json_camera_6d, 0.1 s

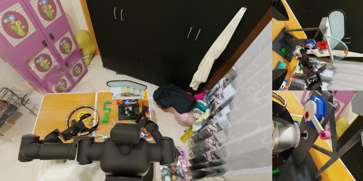R -66 192 1489, -54 -33 78, 70 35 63, 56. L -338 239 1250, 73 -37 57, 64 66 -39, 105. Camera 1521, 2 -52 -85
{"right": {"position": [-0.066, 0.192, 1.489], "rotation": [0.478, -0.877, -0.038, 0.696, 0.352, 0.625], "gripper": 0.056}, "left": {"position": [-0.338, 0.239, 1.250], "rotation": [0.233, -0.651, -0.722, 0.638, 0.663, -0.392], "gripper": 0.105}}

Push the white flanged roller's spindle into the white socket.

{"right": {"position": [-0.066, 0.189, 1.490], "rotation": [0.478, -0.878, -0.039, 0.697, 0.352, 0.625], "gripper": 0.015}, "left": {"position": [-0.338, 0.239, 1.250], "rotation": [0.234, -0.650, -0.723, 0.638, 0.664, -0.391], "gripper": 0.105}}
